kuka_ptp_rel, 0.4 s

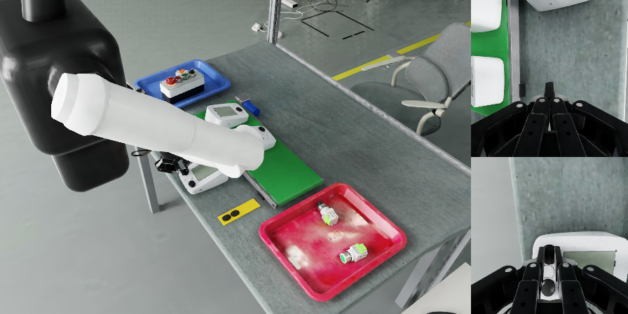R joints -55 -8 113 -107 53 27 69, 225 4 43, 25 14 -96, 97 -4 25, 15. L joints -25 46 -84 -122 -96 0 -50, 256 152 75, 54 -33 -77, -82 -3 -57, 0. Camera -60 -775 870, 37 62 -69, 86 -52 0

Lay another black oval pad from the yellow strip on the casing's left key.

R: PTP_REL {A1 0.22, A2 0.13, A3 0.08, A4 0.46, A5 0.04, A6 -0.09, A7 -0.25}
R: GRIP(10.9)
